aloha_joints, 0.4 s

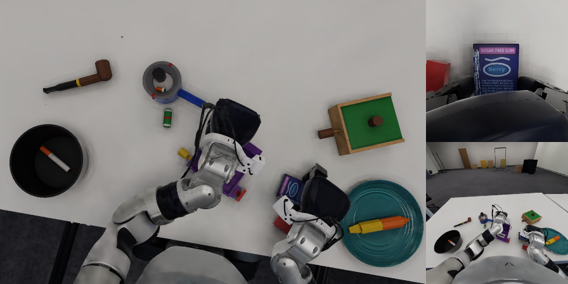R joints 11 -28 31 -29 -91 57 53, 243 -168 16, 2 21 -98, 98 -19 -2, 49, tips -21 51 120, -23 115 120, -53 46 56. L joints -29 0 -44 8 79 41 -54, 322 -8 54, -14 -2 -99, 91 -41 -12, 3, tips 4 79 120, 10 98 119, 51 52 62. Camera 234 20 751, 10 2 -99, 22 -98 0
[-0.513, 0.007, -0.771, 0.132, 1.386, 0.711, -0.943, 0.03, 0.004, 0.079, 0.120, 0.010, 0.098, 0.119, 0.051, 0.052, 0.062, 0.185, -0.490, 0.536, -0.508, -1.596, 0.994, 0.922, 0.53, -0.021, 0.051, 0.120, -0.023, 0.115, 0.120, -0.053, 0.046, 0.056]

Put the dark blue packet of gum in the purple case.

[-0.566, 0.122, -0.713, -0.086, 1.414, 0.727, -1.167, 0.00, 0.005, 0.078, 0.120, 0.010, 0.098, 0.119, 0.051, 0.052, 0.062, 0.107, -0.558, 0.548, -0.572, -1.669, 0.940, 1.074, 0.02, -0.021, 0.051, 0.120, -0.023, 0.115, 0.120, -0.053, 0.046, 0.056]
